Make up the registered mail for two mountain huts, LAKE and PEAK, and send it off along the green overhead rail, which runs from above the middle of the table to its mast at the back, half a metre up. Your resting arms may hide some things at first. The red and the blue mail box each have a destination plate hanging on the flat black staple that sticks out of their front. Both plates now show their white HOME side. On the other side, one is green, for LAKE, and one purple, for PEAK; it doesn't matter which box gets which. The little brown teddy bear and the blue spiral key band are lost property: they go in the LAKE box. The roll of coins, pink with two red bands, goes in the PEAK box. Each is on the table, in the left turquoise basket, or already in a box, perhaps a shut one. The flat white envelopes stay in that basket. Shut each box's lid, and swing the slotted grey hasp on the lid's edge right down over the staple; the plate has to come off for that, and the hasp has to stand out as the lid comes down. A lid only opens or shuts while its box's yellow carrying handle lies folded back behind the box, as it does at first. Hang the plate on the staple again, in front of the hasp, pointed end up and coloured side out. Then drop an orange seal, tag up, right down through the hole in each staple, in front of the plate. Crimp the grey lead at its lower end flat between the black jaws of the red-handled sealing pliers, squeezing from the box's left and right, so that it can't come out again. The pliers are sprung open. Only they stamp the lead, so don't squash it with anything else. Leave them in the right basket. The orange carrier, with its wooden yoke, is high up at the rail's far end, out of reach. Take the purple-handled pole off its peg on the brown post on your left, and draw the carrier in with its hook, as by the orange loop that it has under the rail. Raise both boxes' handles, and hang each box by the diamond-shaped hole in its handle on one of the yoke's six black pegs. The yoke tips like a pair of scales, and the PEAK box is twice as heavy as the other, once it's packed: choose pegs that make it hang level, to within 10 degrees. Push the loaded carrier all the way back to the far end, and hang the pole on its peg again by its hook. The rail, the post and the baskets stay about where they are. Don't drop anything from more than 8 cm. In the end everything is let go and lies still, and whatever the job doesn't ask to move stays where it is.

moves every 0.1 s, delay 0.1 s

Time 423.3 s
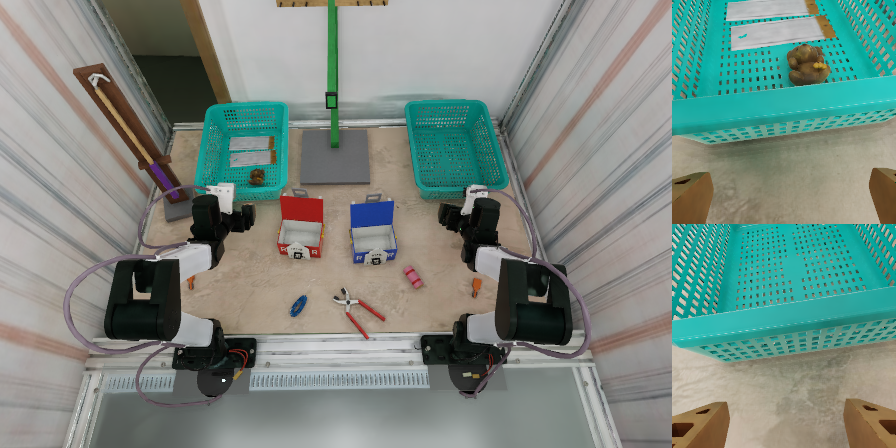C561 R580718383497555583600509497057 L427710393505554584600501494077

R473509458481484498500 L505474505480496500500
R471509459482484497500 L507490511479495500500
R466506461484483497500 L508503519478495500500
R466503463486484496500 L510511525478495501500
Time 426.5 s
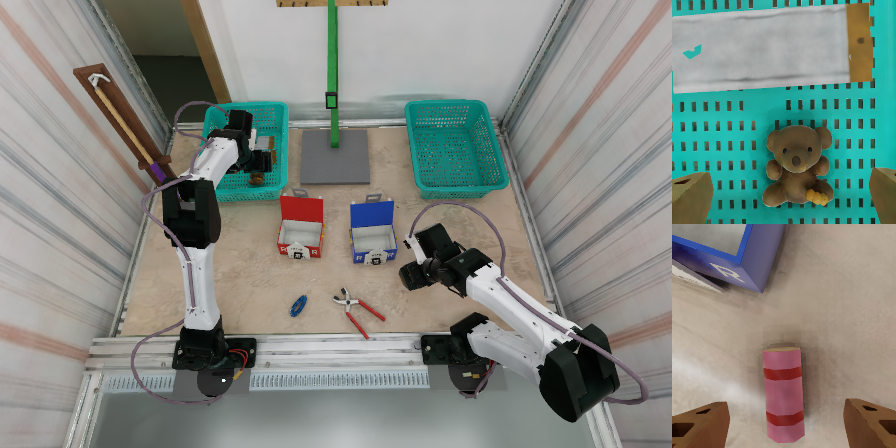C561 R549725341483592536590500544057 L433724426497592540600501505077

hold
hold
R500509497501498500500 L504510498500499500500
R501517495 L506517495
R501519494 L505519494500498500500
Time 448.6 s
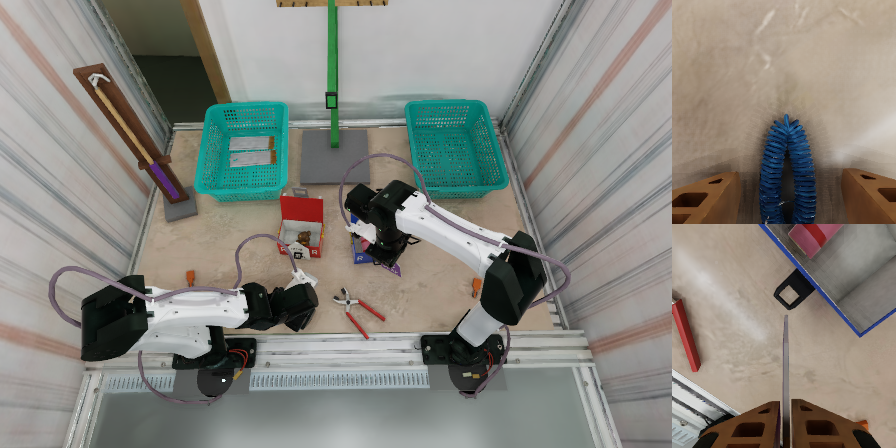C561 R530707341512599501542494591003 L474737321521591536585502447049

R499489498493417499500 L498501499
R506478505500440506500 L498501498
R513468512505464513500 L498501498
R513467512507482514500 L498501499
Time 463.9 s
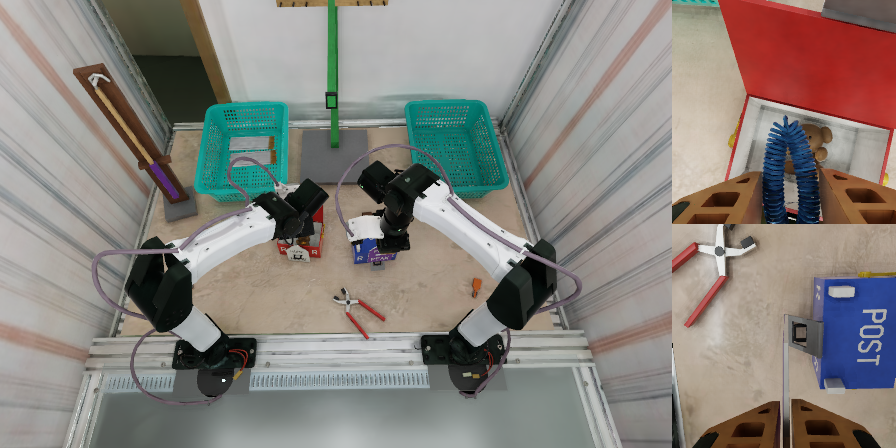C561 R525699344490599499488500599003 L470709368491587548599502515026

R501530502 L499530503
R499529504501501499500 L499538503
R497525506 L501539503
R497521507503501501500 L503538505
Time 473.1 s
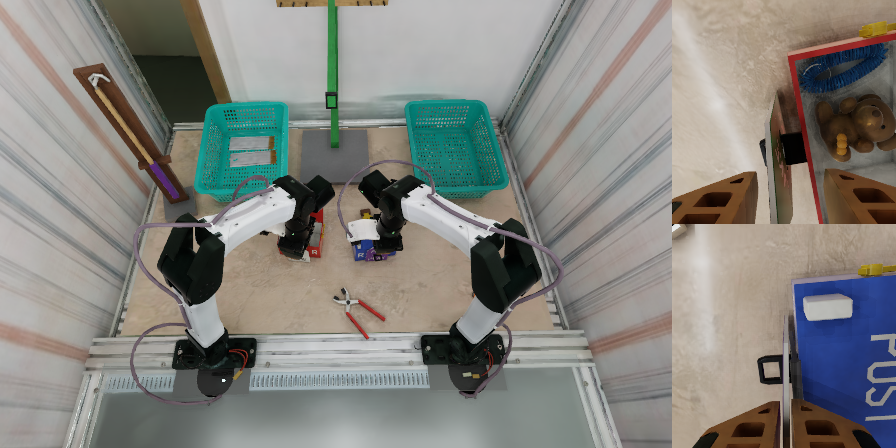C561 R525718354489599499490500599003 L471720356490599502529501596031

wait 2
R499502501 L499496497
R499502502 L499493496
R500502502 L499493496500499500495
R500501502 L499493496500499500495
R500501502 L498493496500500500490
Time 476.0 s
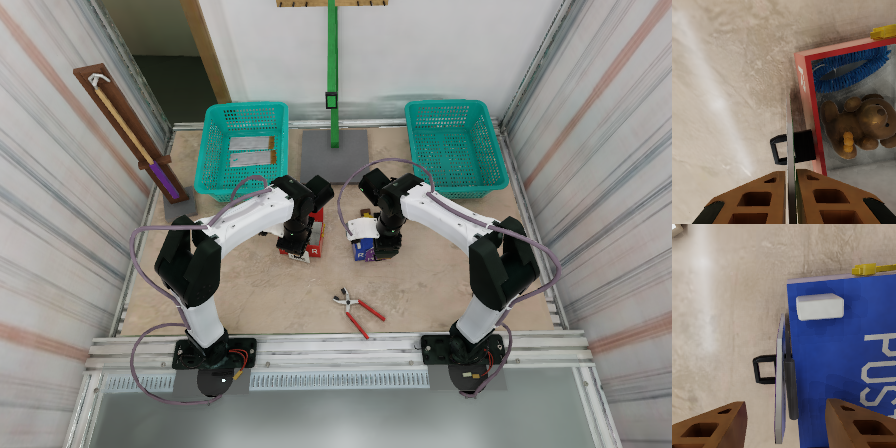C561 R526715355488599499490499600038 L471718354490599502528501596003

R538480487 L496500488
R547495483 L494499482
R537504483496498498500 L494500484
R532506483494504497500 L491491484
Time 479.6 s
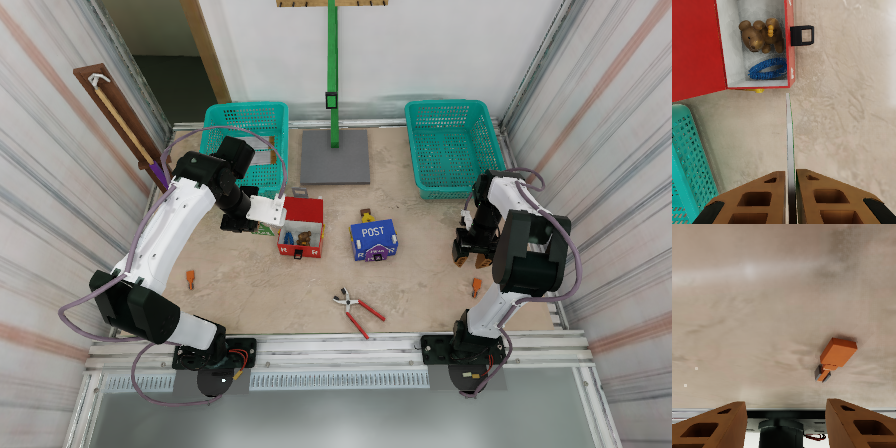C561 R585724341492591460599503488038 L451685357521596517488520403003

R527518482493503498500 L508483547504502487500
R514513488495499499500 L512492549501504491500
R504507492496496500500 L515495550500504493500
R501505492496497501500 L517499550500503494500
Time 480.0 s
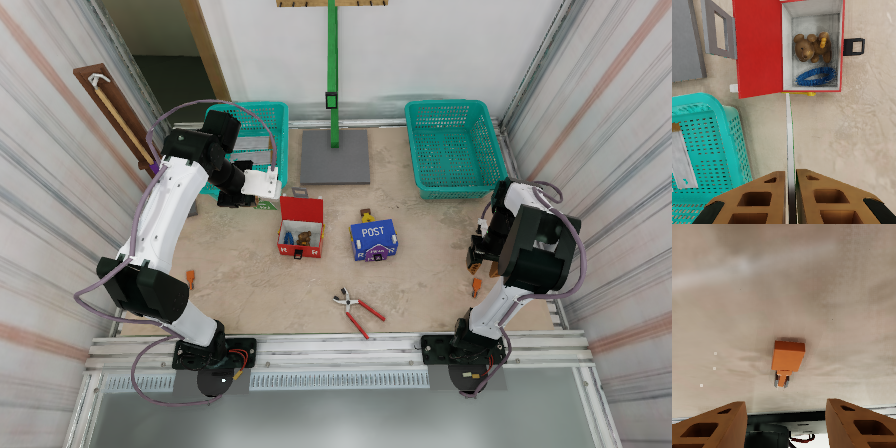C561 R592727339492590458598500482038 L453679371527594520489524404003

R500505491496497501500 L517501548500502494500
R500505491496498500500 L518503547499502495500
R499504492496498500500 L525509540498502495500
R500503495497499500500 L530514532498502496500
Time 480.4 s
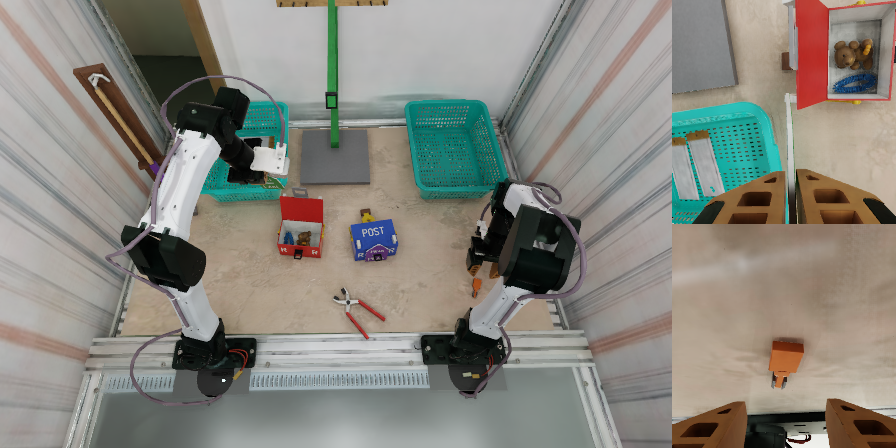C561 R592728337492589456599500484038 L457678386528594521489525404003

R500501498 L530517523497502496500
L526514517498501496500
L522513513498500496500
L519513510498499496500
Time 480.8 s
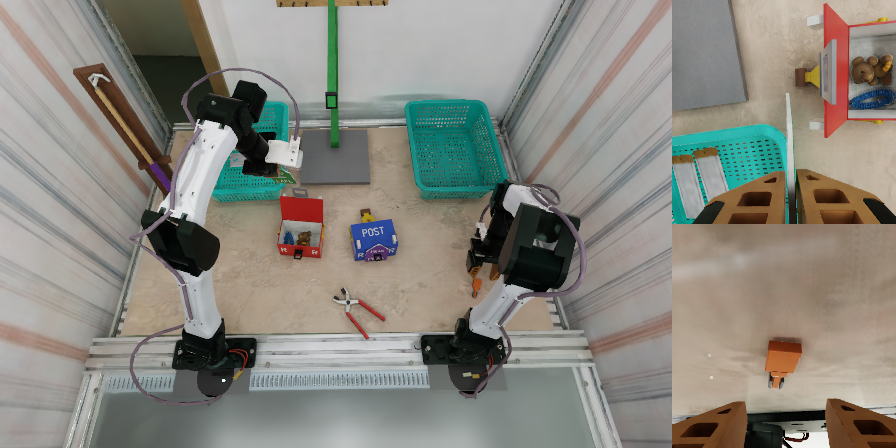C561 R592729337493589455599500484038 L463681388529594518488523403003

L520514510499500496500
L520515510499500496500
L517516511499500497500
L516518511498500497500
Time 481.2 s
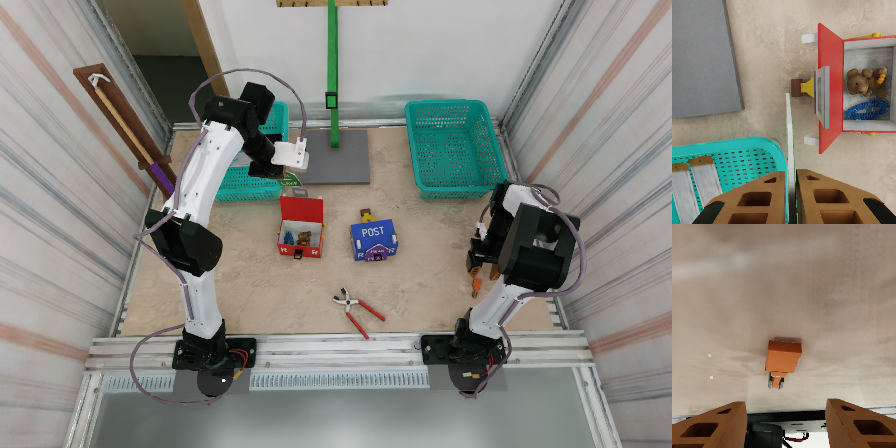C561 R592729337493589455599500484038 L467681386529594517488522403003

L516519512498500497500
L516520512
L515520513
L513518513
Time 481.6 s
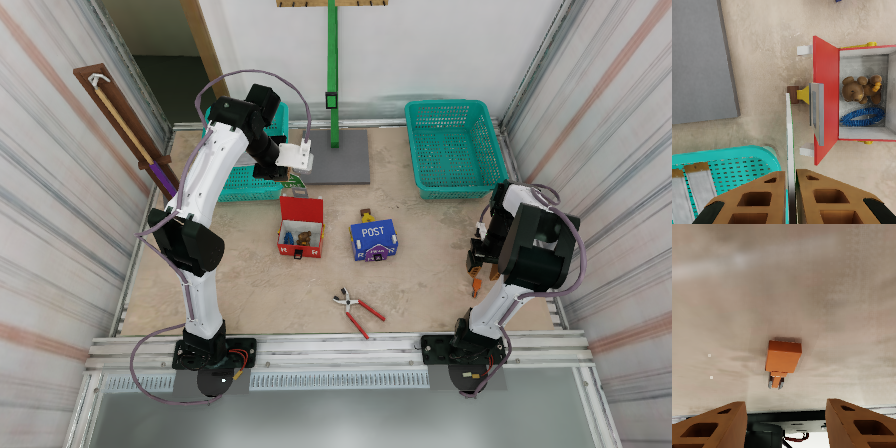C561 R592729337493589455599500484038 L469682385529594515488519403003

L511516515
L510515516
L509514516
L509514515
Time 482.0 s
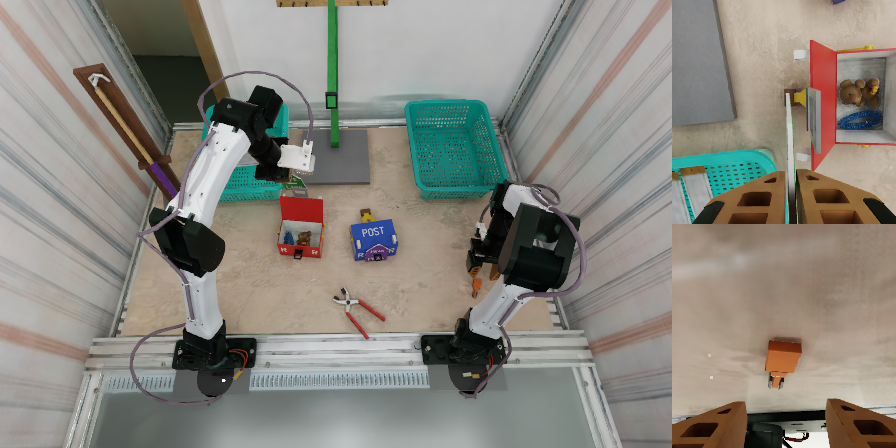C561 R592729337493589455599500484038 L469683385529594515488519403003

L509514515
L509513514
L507508511
L506501506
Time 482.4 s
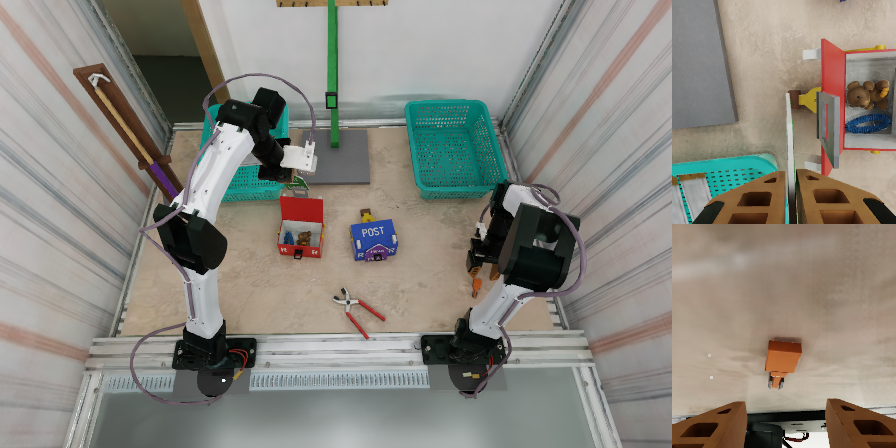C561 R592729337493589455599500484038 L471687389530594515488519403003

L504498502
L502497500
L501498499
L500498498
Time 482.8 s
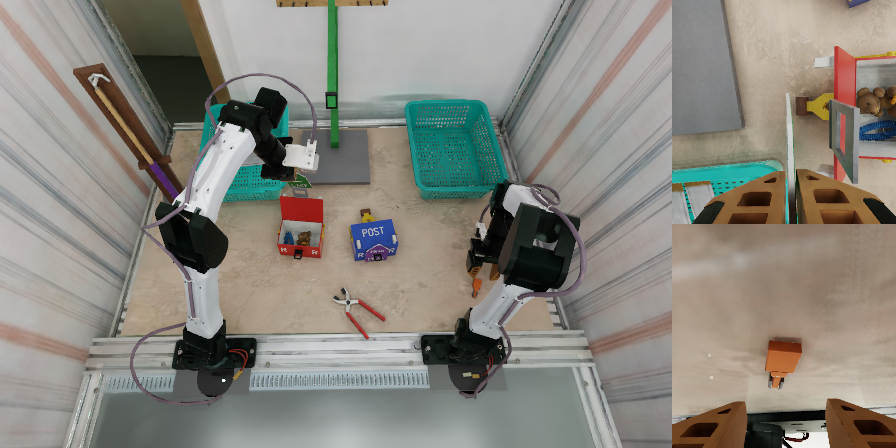C561 R592729337493589455599500484038 L472687389532594516488520403003

L499498498
L499499498
L499499499
L499499499
L499499499
L499498499
L499499499
L499499499
L499499499
L499499499
L499499499
L499499499
R499507497500507500500 L500498488501499501500
R498513495500514500500 L502498477
R498519495500517500500 L502497470503499502500
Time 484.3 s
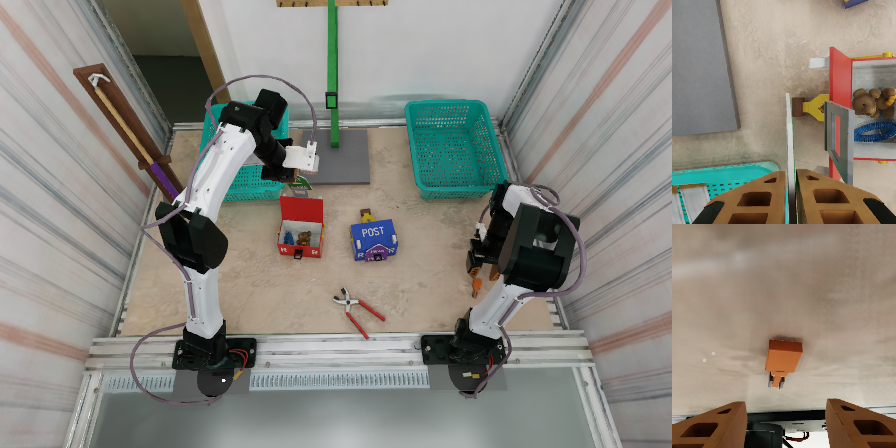C561 R591729335492588453598500483038 L471690386530595511489516402003

R499523501502518500500 L502489472508499501500
R500523507504515500500 L500490476509498501500
R500522510505511500500 L498494478508498502500
R501516511506507500500 L499497479507497504500
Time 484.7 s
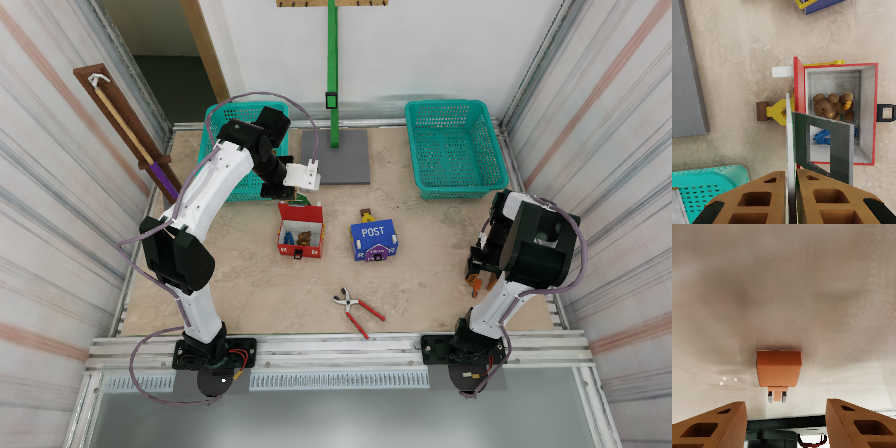C561 R591735333487587452596498472038 L472689373529595514488518402003

R501512511506506500500 L500499479506497506500
R501508510505505500500 L501502480502497508500
R501507509504505500500 L500506481498497510500
R501506508504505501500 L499513484494496512500
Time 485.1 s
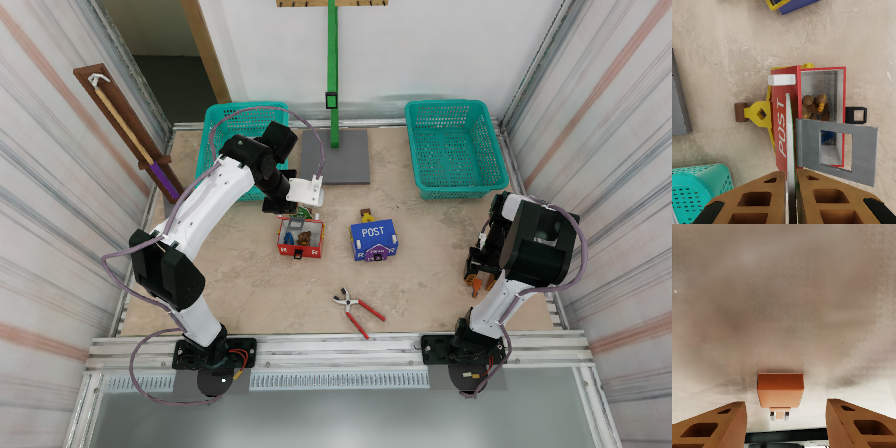C561 R591736333488587453596498471038 L474690367525596514487518402003

R501506508504505501500 L497520485491496514500
R501505507503504501500 L496525488489497513500
R500504505502503500500 L495529493488497512500
R500502503 L494527497490498509500
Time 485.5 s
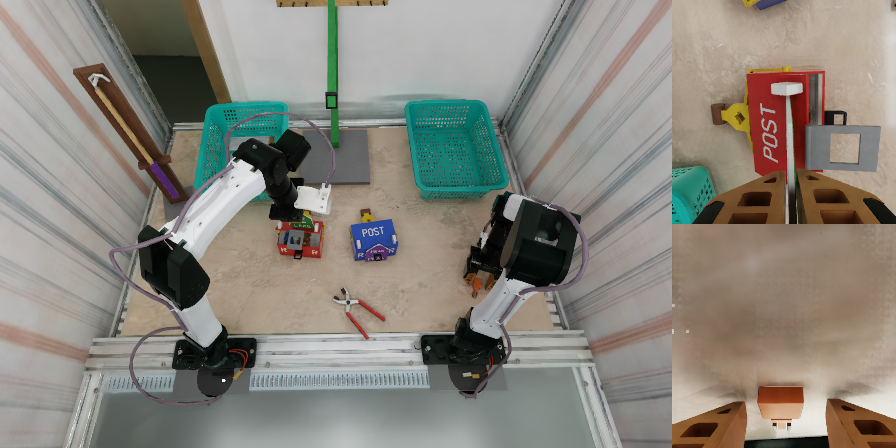C561 R591737335485588455595499468038 L476696363517598505489507401003

R500500502 L494524498491499507500
L494517498494499506500
L494513497495500505500
L493501491495500505500
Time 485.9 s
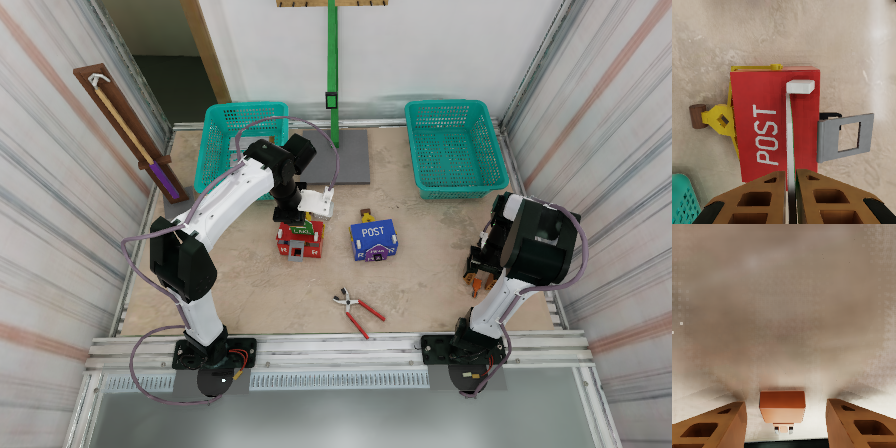C561 R591737335485588455594499467038 L476699363515599502489504401003

L492491486496500505500
L492490477496500504500
L493490474498500503500
L494490474
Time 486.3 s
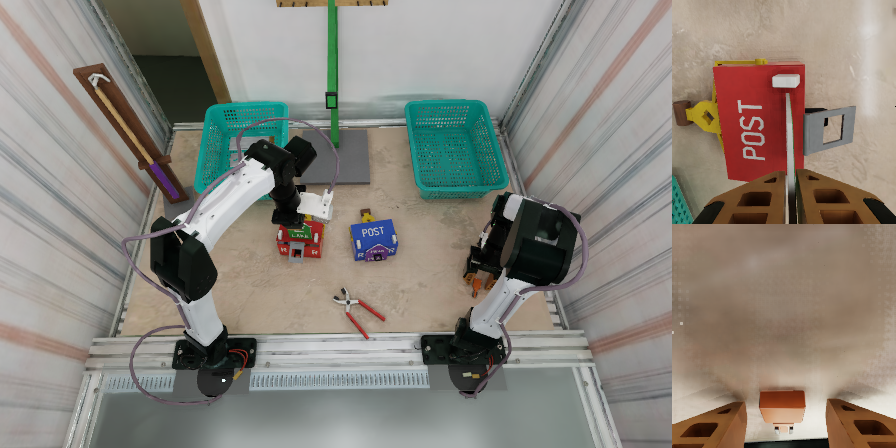C561 R591737335485588455594499467038 L475698359513599499489500401003

L492492479
L492494482
L493497484499499503500
L493498483499500503500
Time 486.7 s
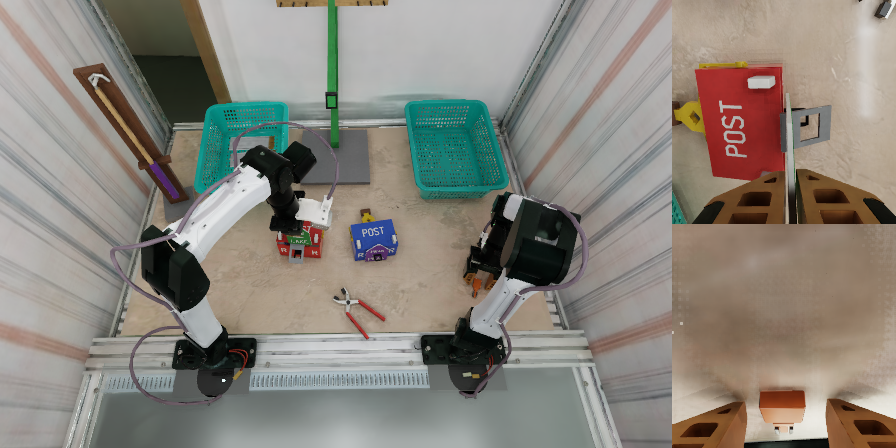C561 R591737335485588455594499467038 L474697354513599499489500401003

L494496485
L493496485
L493496486
L493497486
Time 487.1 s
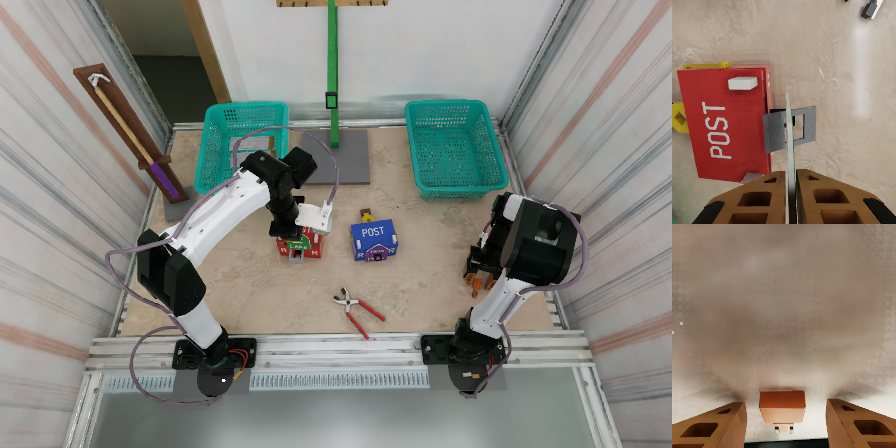C561 R591737335485588455594499467038 L474697351513599498489500401003

L493497490
L494497493
L494497496
L495497496
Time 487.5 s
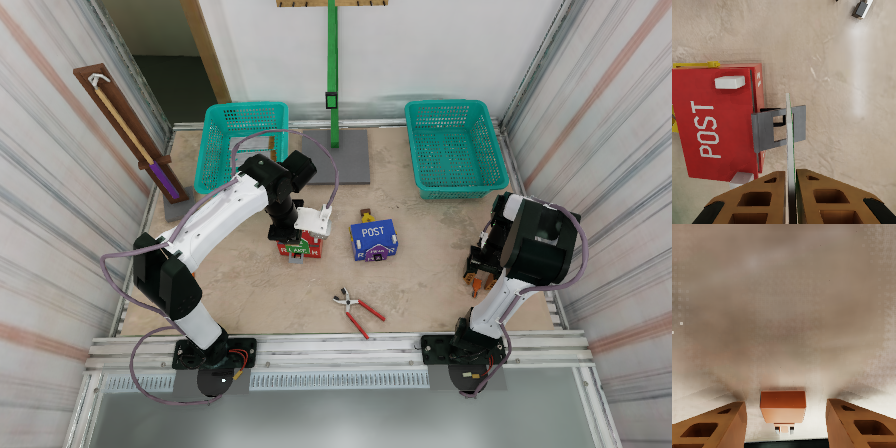C561 R591737335485588455594499467038 L474697349513599498489499401003

L495497496
L495497496
L495497496
L495498497
L495499498
L497501499
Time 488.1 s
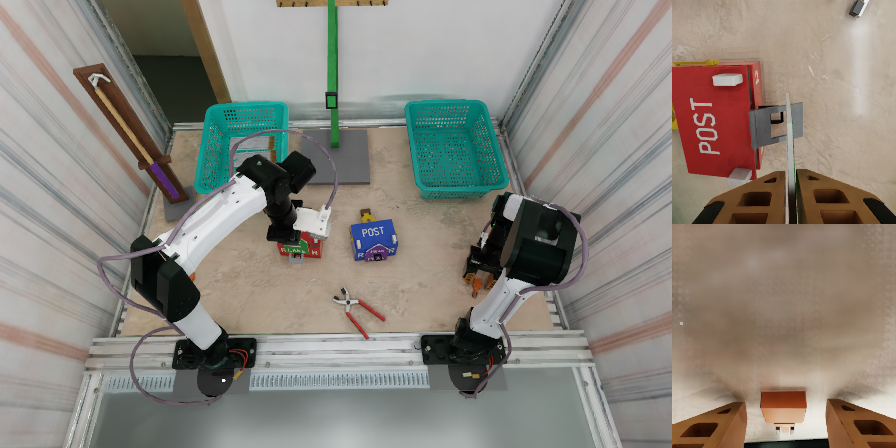C561 R591737335485588455594499467038 L473696348512599499489500401003

L498501500
hold
hold
hold
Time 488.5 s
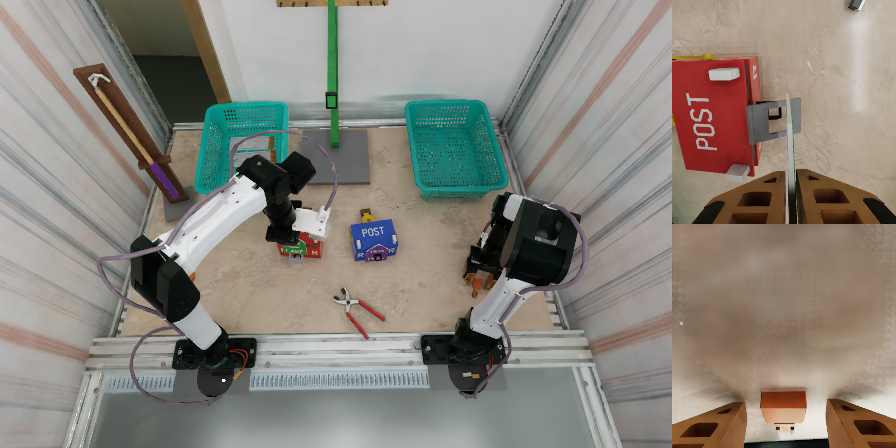C561 R591737335485588455594499467038 L473696348511599499489500401003

hold
R501500501501499500495 L501497512
R501500501501499500495 L502494523501500501500
R501500501501499500490 L504496533
R501500500500499500490 L505502540
R500500500500499500490 L502514531
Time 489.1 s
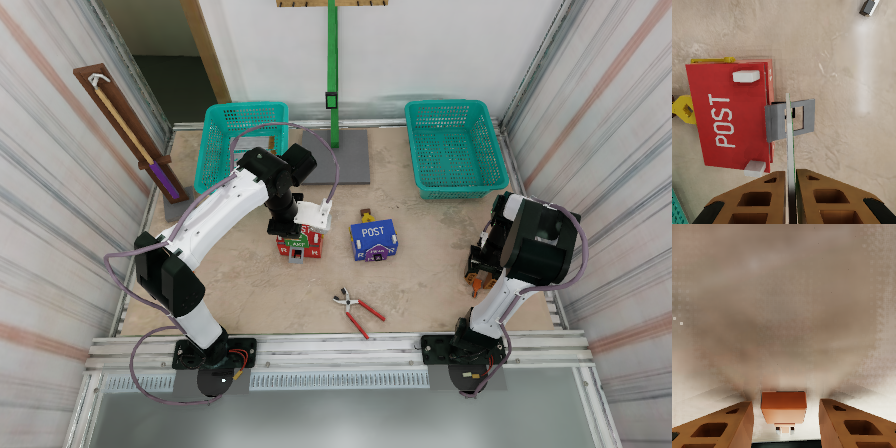C561 R591737335485588456594499467026 L474694354511599501490502401003

R500500499500499500490 L500520521
R500500499500499500490 L501522514
R500500499500500500490 L502525512
R496486499502497498491 L503521513
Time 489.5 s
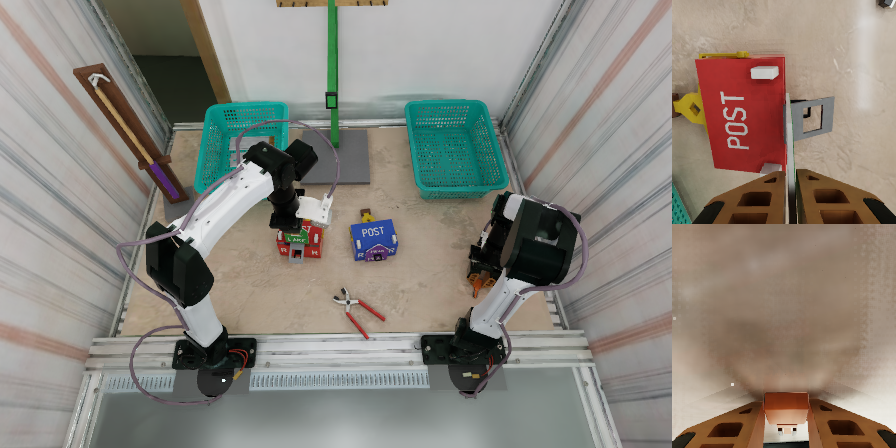C561 R591737335485589456594499467019 L473698356509600498489499401003

R491472500504495495495 L504514515502501498500
R491468499504495494495 L504509516503501498500
R483471496504491490495 L504508515503501498500
R478478490503489487505 L503508513
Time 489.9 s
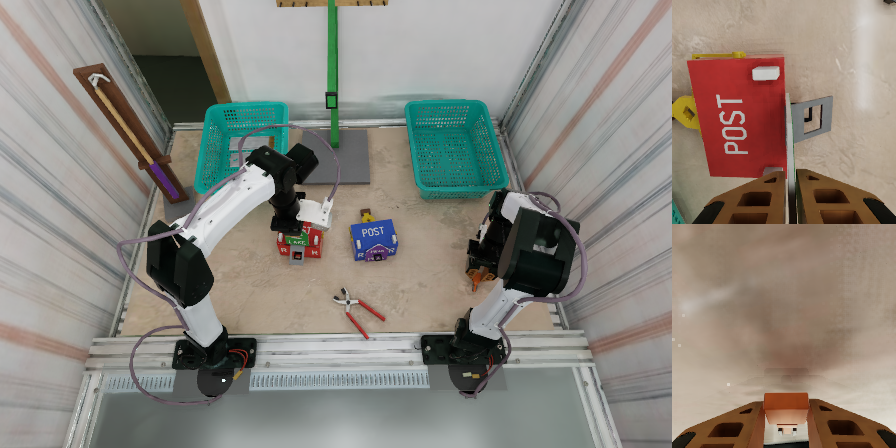C561 R588731340493594468596498473019 L474700357509600499489500401003

R474482487504487484500 L502508512
R476486484505488481500 L502507510
R481488487509489480500 L500499497506500499500
R483490491511490479500 L499489483511500499500
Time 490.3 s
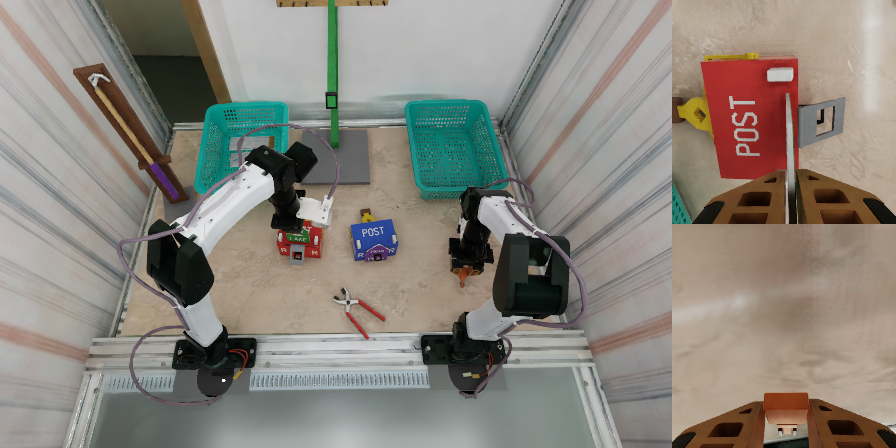C561 R576727339510597478599488489019 L473702359510600501489502401003

R485490495515491480500 L497488469516500498500
R486490498518492481500 L498487461521500497500
R486490500520493482500 L500493461522499496500
R486489502522494483500 L500498466523497495500
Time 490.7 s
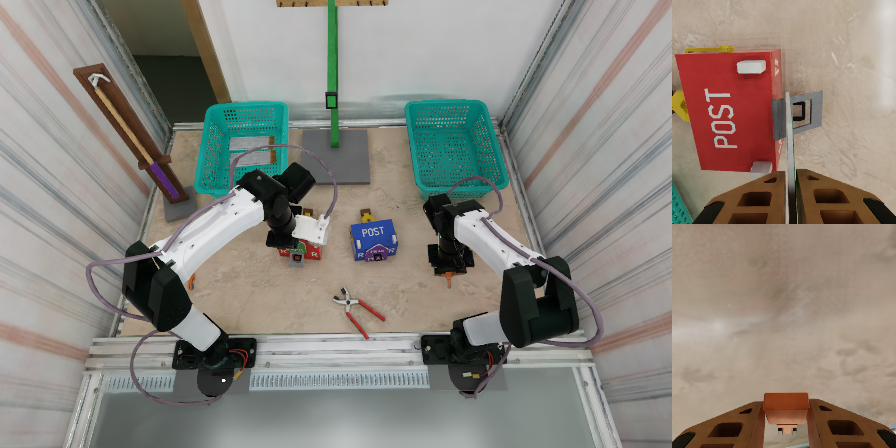C561 R566724338523597498597477501019 L471703343509598515483516403003

R486489504524494485500 L503505479525495494500
R487489506526495487500 L504509488526494493500
R487488507528495489500 L505512496526494492500
R485487510529496491500 L507512501526494491500
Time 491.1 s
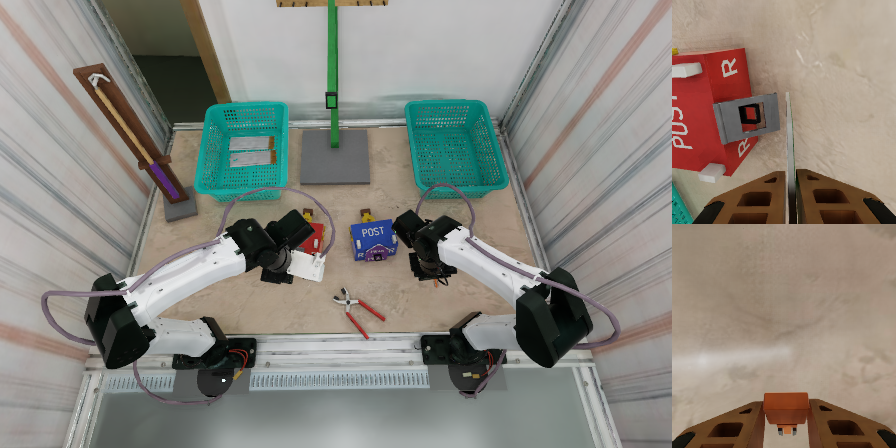C561 R556722338528593522595470507019 L469711334509594533481534408003

R484486511530496494500 L509508509524494490500
R483485513531496496500 L511503514522494489500
R483484514532496499500 L512498520519494489500
R481483515533496502500 L513497520517496489500
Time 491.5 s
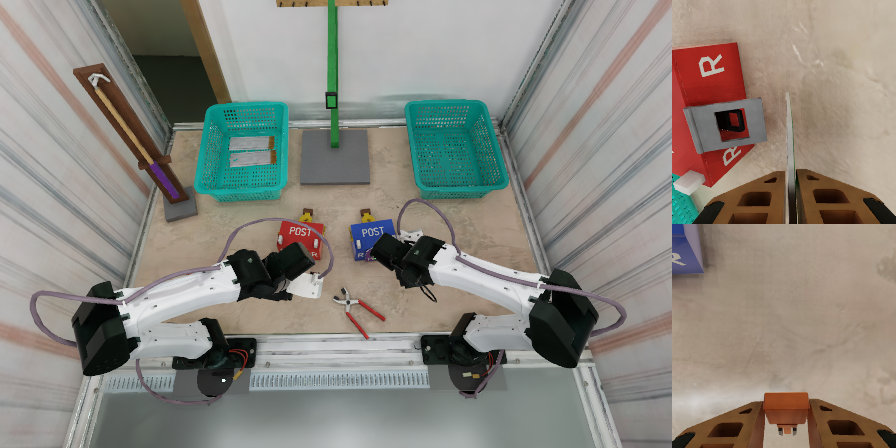C561 R548720339525587542594468509019 L468718335510588546483547413003

R480482516533497505500 L513493521513497490500
R478481516533496508500 L513492522510498491500
R477482519532497511500 L512488518508498492500
R475482521531496514500 L509490514506498494500
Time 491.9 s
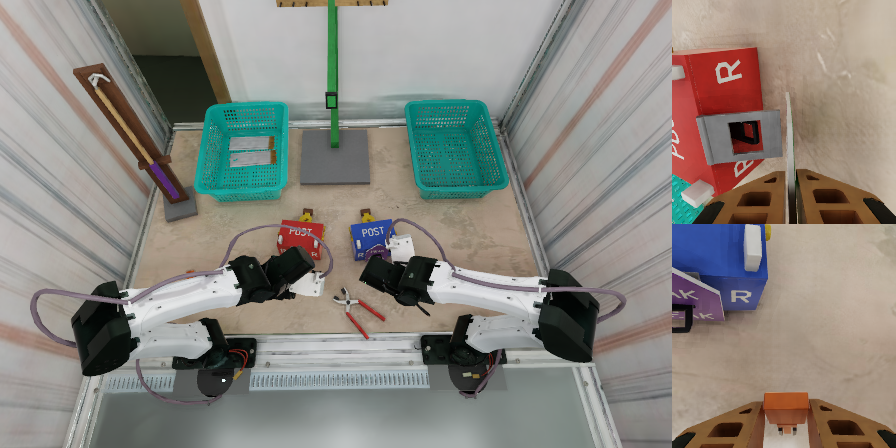C561 R540718340515576563596473510019 L470719339513584552487553416003

R473483524530497517500 L508491509505499495500
R471482524529496518500 L507491508505499495500
R470482524528495518500 L507490509499499496500
R471480522526495517500 L507490510494499497500
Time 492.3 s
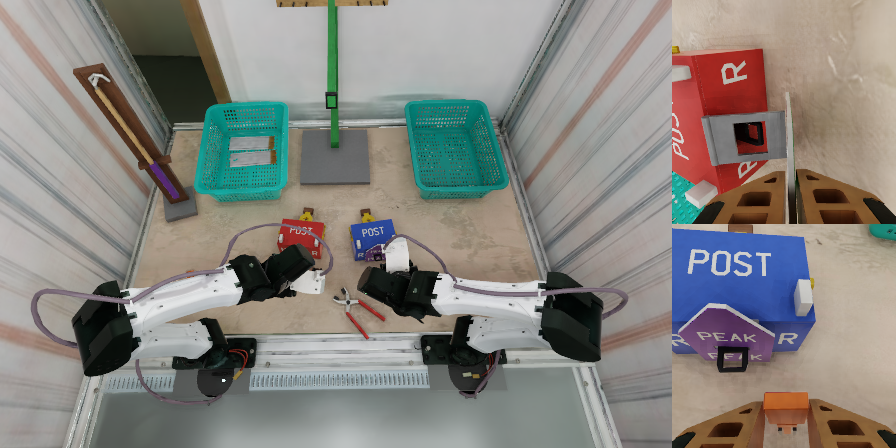C561 R532719345499563577599488512019 L470720340513584552487554417003

R475479520523496515500 L508489509491499497500
R483478515518498511500 L510487506486500497500
R491480511514500506500 L508487503482501498500
R498485508510502502500 L507490502479502499500
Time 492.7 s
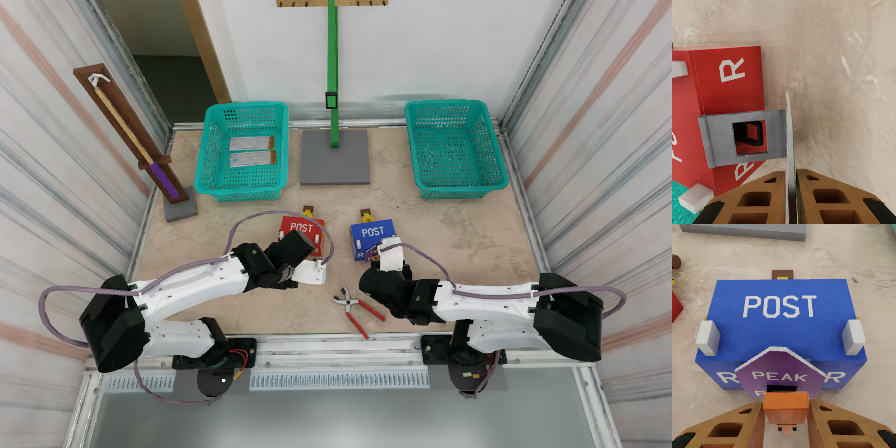C561 R524716349486552584599500517019 L471718344511591540490541409003

R503489506508503500500 L506492500477502500500
R506492504507504499500 L505495498476503500500
R507493504507504498500 L504496497477503500500
R507494503506503498500 L503496495481503499500
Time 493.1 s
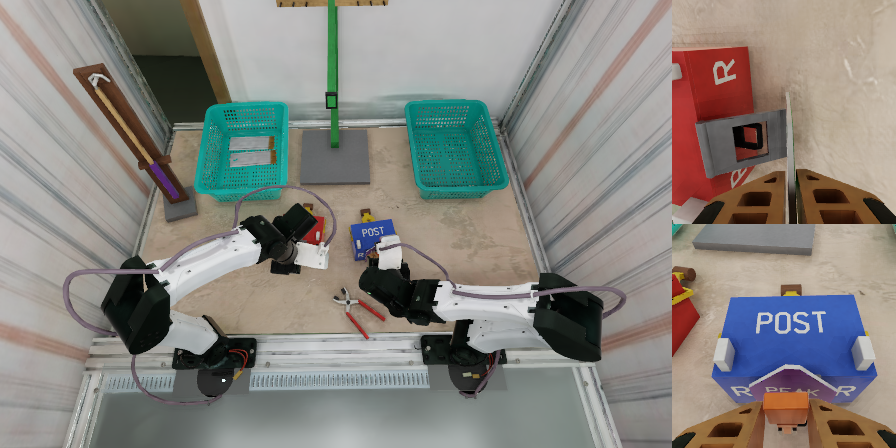C561 R525715350486549586599500516019 L471719347509597521491522403003

R505496502505502498500 L504495494481503499500
R503497501503502499500 L504495495480502499500
R501497501 L504495495481502499500
L503495493486502499500
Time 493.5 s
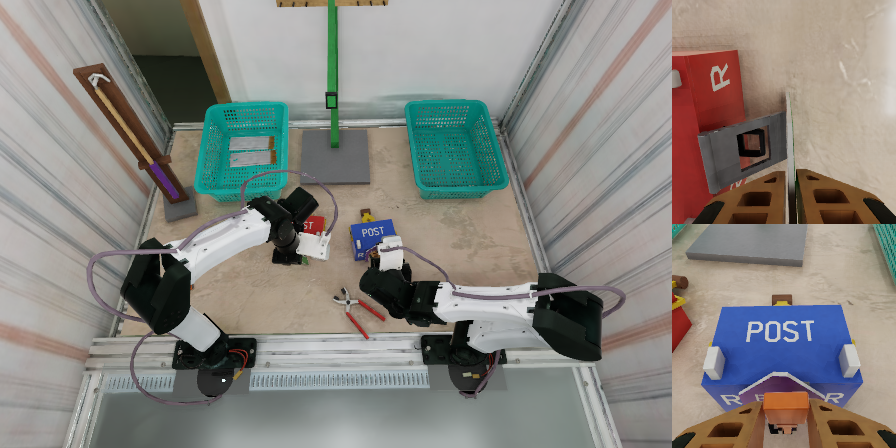C561 R526714350489546588599497514019 L472719350509599508490509401003

L503493489491502499500
L502493488493502499500
L502493489494501499500
L503493490494501499500
